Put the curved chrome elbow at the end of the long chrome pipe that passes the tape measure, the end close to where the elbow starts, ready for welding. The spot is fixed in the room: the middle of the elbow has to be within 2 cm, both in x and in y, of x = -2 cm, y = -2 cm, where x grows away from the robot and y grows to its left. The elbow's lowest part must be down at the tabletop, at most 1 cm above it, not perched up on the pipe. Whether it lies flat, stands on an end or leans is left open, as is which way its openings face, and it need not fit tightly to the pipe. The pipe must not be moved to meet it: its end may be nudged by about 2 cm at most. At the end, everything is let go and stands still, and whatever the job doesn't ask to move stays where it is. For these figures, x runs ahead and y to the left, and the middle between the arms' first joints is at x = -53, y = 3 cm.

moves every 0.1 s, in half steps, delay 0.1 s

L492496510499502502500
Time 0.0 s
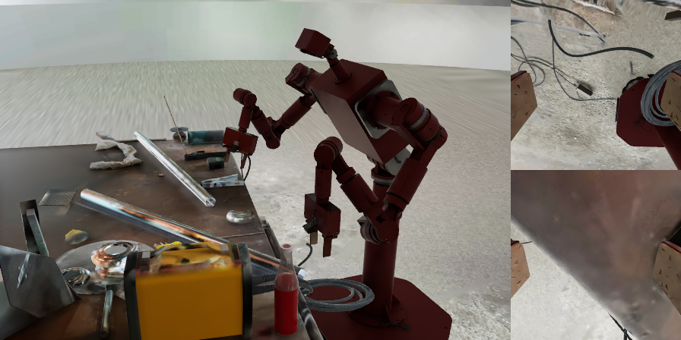C519 R473686803475597492416483551074e517671846 L545683605499600498464502593074e589665600

L486488516498502506500
L473480533498504510500
L464474546499506515500e474484497
L449468564498508518500e463478501
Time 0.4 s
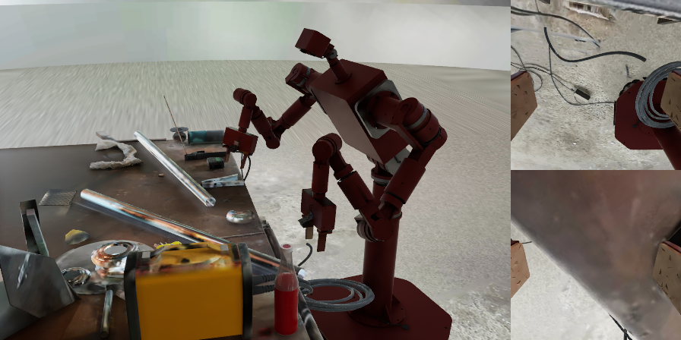C519 R473686803475597492416483551074e517671846 L540680612494600498468500595074e585664603

L438464575495510519500
L430466587496512522500
L428470591496512524500
L428476593496512524500e457482531
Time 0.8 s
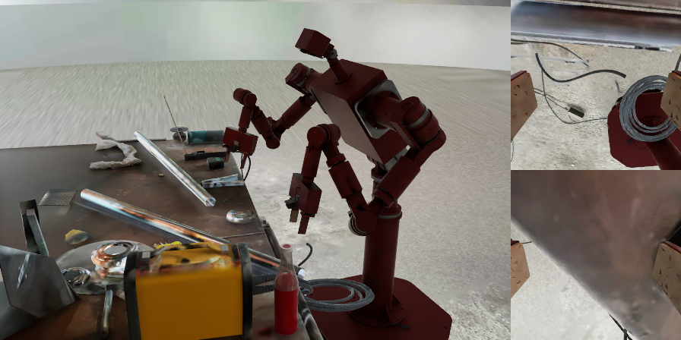C519 R473686803475597492416483551074e517671846 L525673631478598496477499597074e575660608

L428482593497512525500e461484531
L428490591497512525500
L428498593496512524500
L428502591496512522500
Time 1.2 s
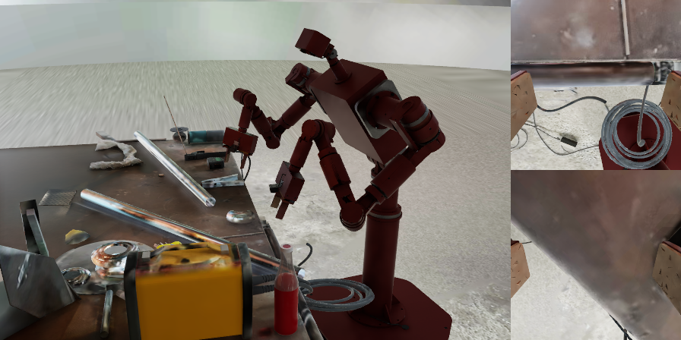C519 R473686803475597492416483551074e517671846 L510672652461592496487499599074e567658617

L432504588496512522500
L440504576497510520500
L446504566498508516500
L455502552499506515500e491500531
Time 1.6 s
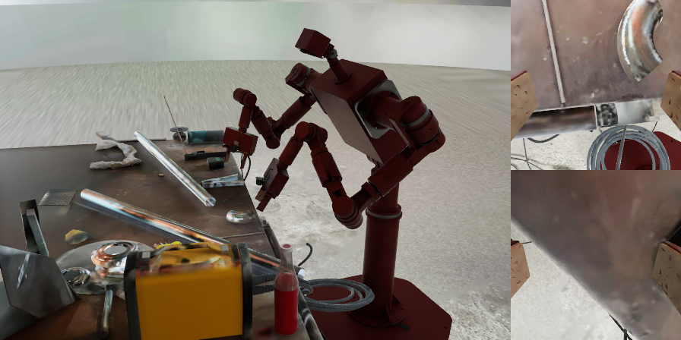C519 R473686803475597492416483551074e517671846 L499674668450587498495499600074e564657623

L465500543500504513500e493500525
L476500530499504508500
L482498519498502506500
L489496507
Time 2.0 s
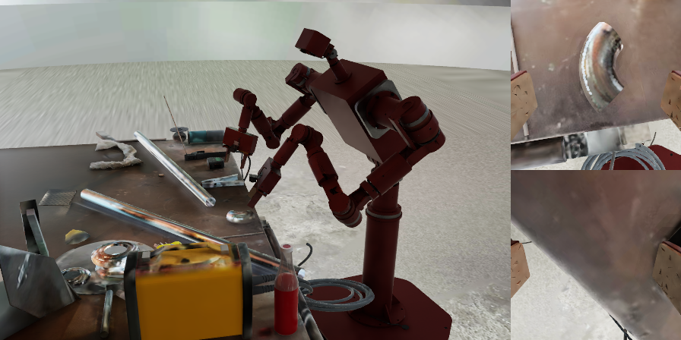C519 R473686803475597492416483551074e517671846 L492675677444583499499500600074e562657628

L496494499
L498496495
L498496495
L497496497
L499496496
L499496497
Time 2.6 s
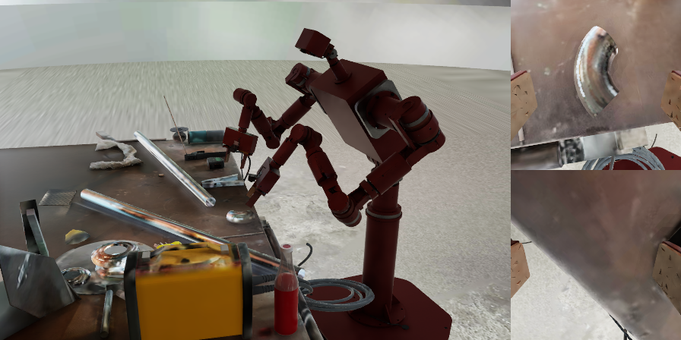C519 R473686803475597492416483551074e517671846 L491675677443582499499501600074e562657628

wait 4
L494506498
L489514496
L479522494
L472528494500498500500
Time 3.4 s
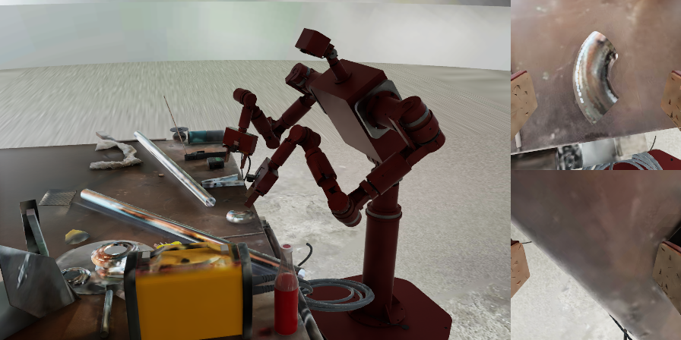C519 R473686803475597492416483551074e517671846 L489676677443582499498500600074e562657628

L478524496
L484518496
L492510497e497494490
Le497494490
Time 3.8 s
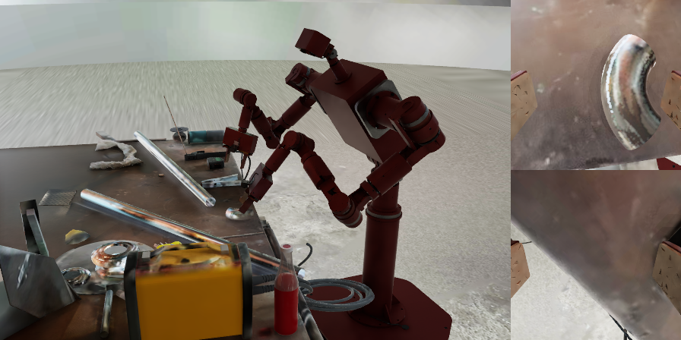C519 R473686803475597492416483551074e517671846 L485680676443582499497500600074e562657627

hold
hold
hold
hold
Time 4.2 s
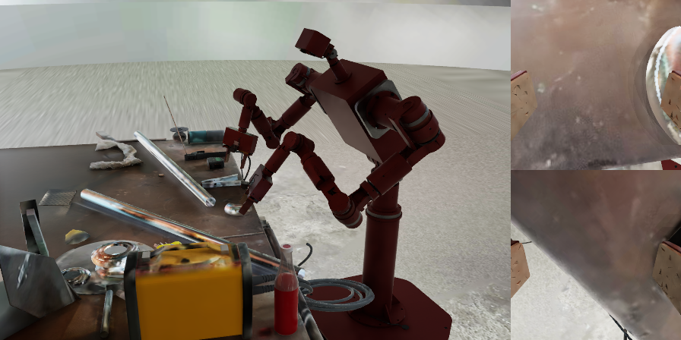C519 R473686803475597492416483551074e517671846 L485681676443582498497500600074e562656627

L498494510
L497490520
L494486538
L493484553
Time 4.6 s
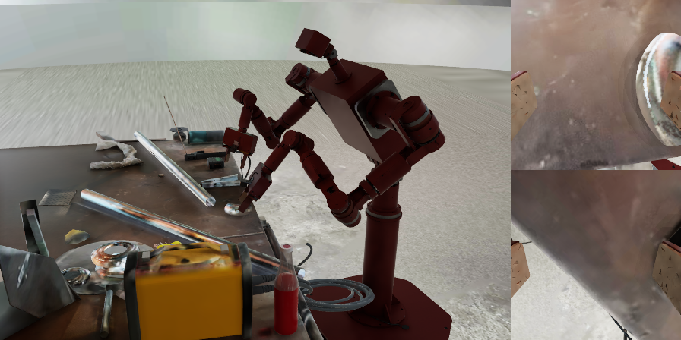C519 R473686803475597492416483551074e517671846 L484679679443582499497500600074e561655629

L492496557
L493510555e480482525
L494514540e483482511
L495510526
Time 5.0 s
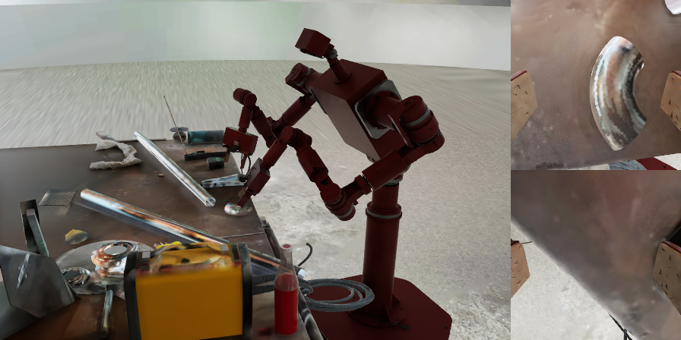C519 R473686803475597492416483551074e517671846 L483680690443582498497500600074e557652636

L498506512
L501502504
hold
hold
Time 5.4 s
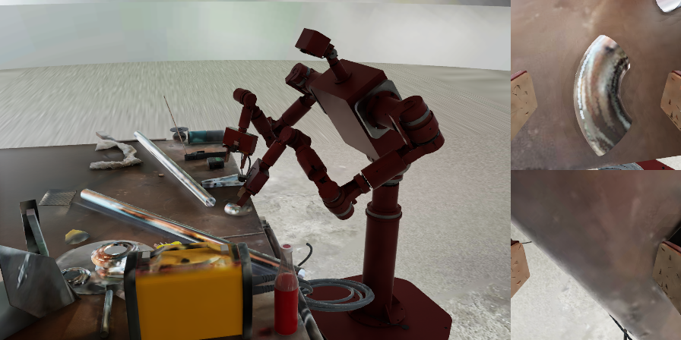C519 R473686803475597492416483551074e517671846 L483681692443582498497501600074e556651637

L496512501
L494526500
L492534499500502500500
L491540501e504500484
L492534499e499496485
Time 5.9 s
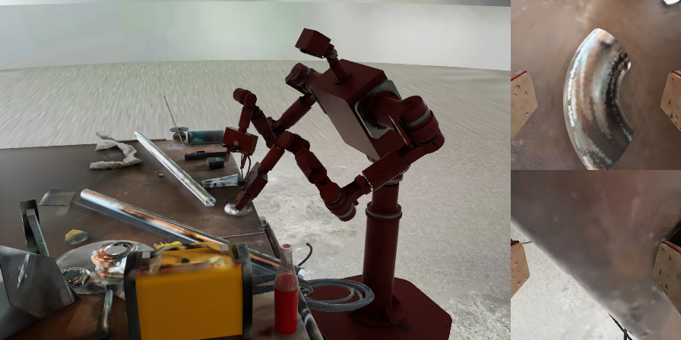C519 R473686803475597492416483551074e517671846 L481686693443582499498500600074e557652637

L492526497
L496514499
L500504500
hold
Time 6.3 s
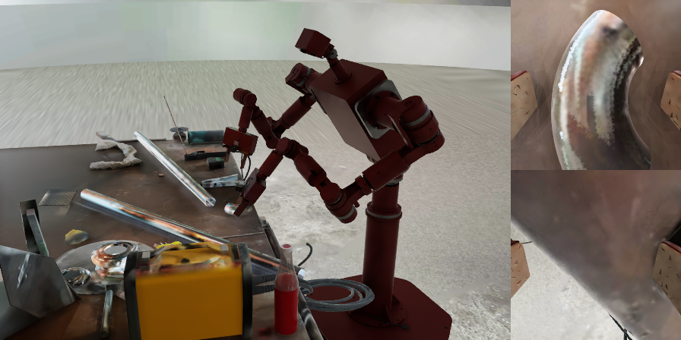C519 R473686803475597492416483551074e517671846 L480690693443582499499500600074e557652635

hold
L500502500500500500460
L500502500500500500460
L500500500500500500460
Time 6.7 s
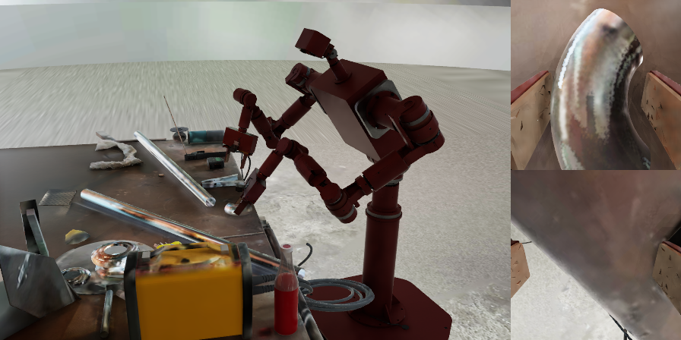C519 R473686803475597492416483551074e517671846 L480690693443582499499500600046e557652635

L500500500500500500460
L500500500500500500460
L500500500500500500460
L497488501
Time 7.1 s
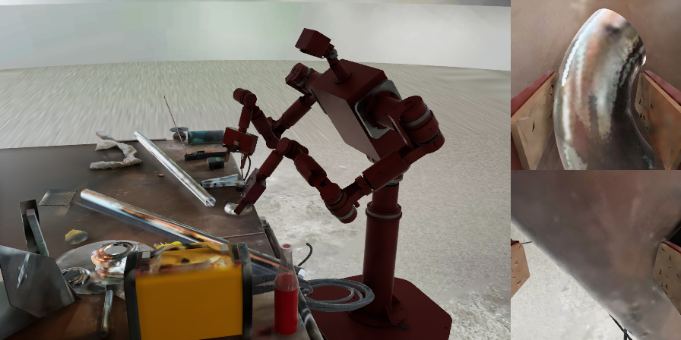C519 R473686803475597492416483551074e517671846 L480690693443582499499500600042e557652635

L495474502
L475460510500516500490
L457450514500532500490
L441472517502538501490e467448469
L429498521502540501490e470450476
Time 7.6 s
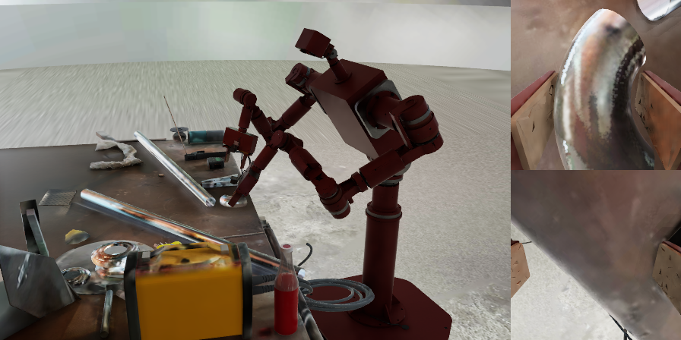C519 R473686803475597492416483551074e517671846 L474683696444582508514500599042e553646634

L443518522500526500490
L463528525500512500490
L483528524500506500490
L492522516
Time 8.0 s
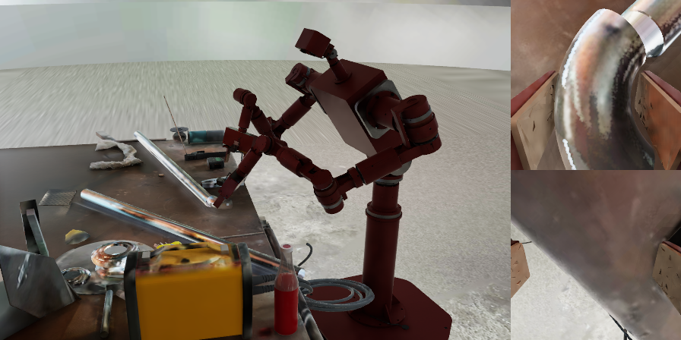C519 R473686803475597492416483551074e517671846 L463687699446582517530500595042e549640633

L495518513
L495514509e494488500
L498508506e493488495
hold
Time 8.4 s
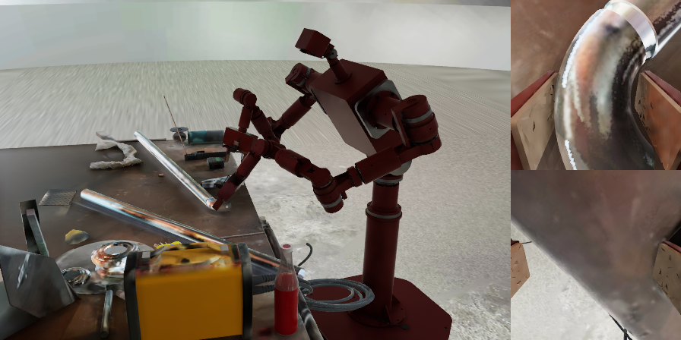C519 R473686803475597492416483551074e517671846 L462690703445582518531500595042e548640635

hold
hold
L498500499500500500533
L500500500500500500533
L500500500500500500523
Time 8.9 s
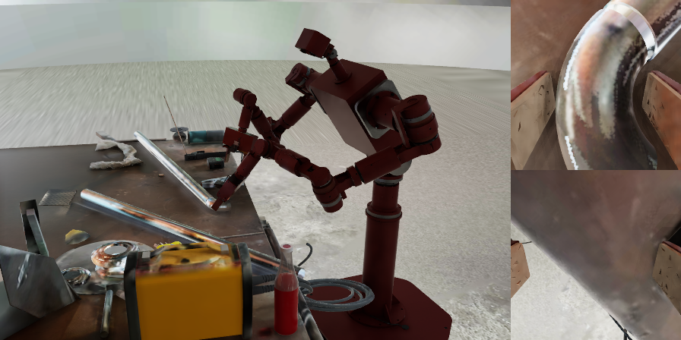C519 R473686803475597492416483551074e517671846 L462690703445582518531500595063e548639635

hold
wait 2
L504486499
L508470496
L517446494
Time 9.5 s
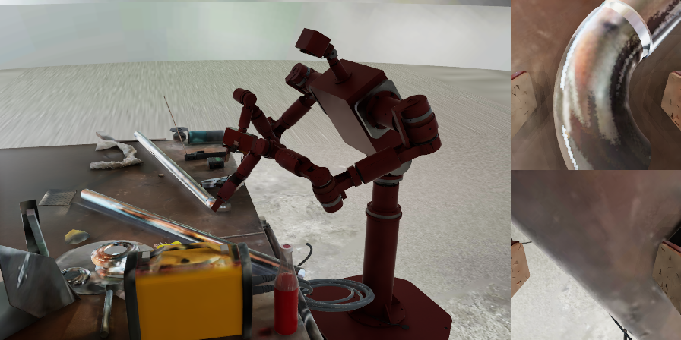C519 R473686803475597492416483551074e517671846 L463689703446582518532500595075e548639634

L525428490
L533426486
L539428487e492468465
L532446488e491470471
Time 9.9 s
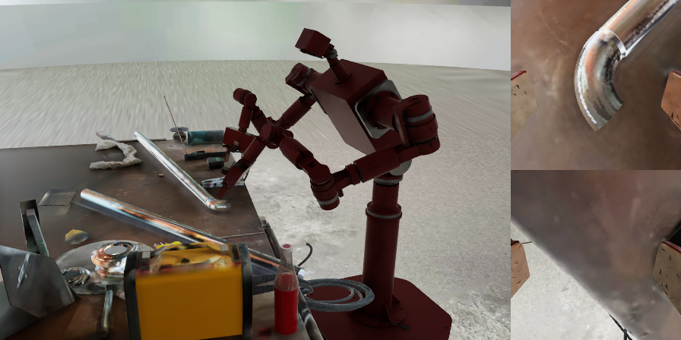C519 R473686803475597492416483551074e517671846 L469675701446582518532500595075e546635630

L521464490
L510484495
hold
hold
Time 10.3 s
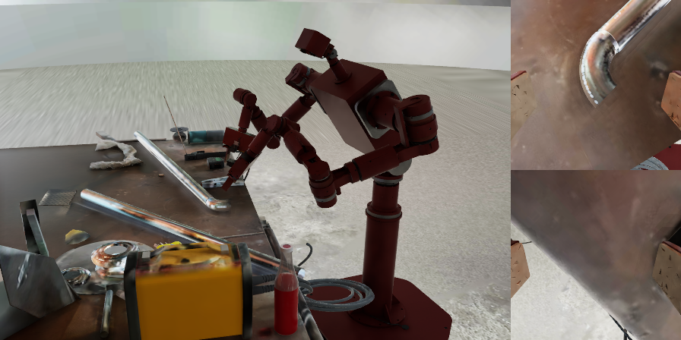C519 R473686803475597492416483551074e517671846 L473668699446582518532500595075e545631627

hold
hold
hold
hold
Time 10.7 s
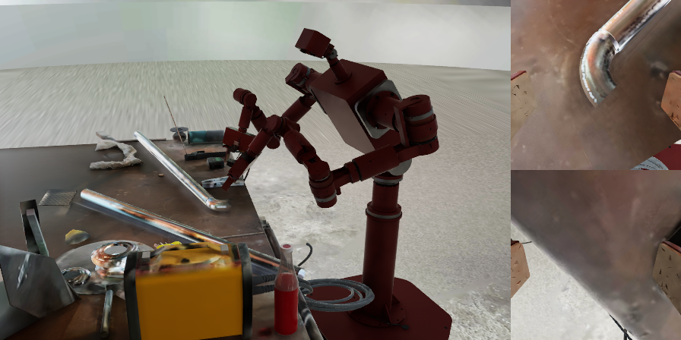C519 R473686803475597492416483551074e517671846 L473668699446582518532500595075e545631626

hold
hold
hold
hold
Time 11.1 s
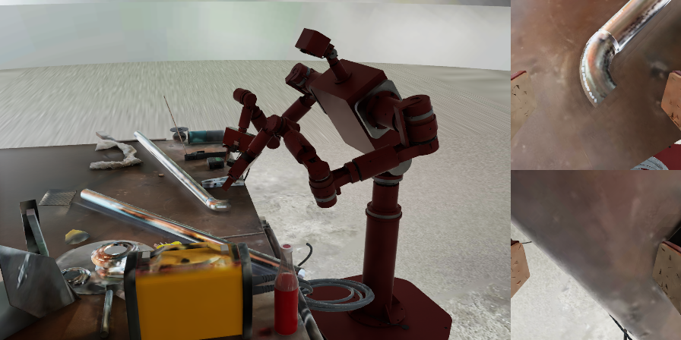C519 R473686803475597492416483551074e517671846 L473668699446582518532500595075e545631626

hold
hold
hold
hold
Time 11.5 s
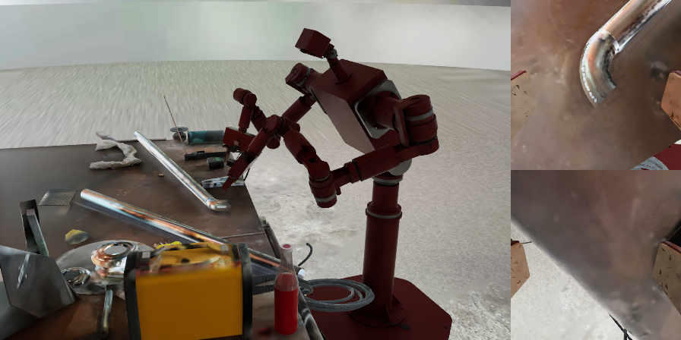C519 R473686803475597492416483551074e517671846 L473668699446582518532500595075e545631626

done
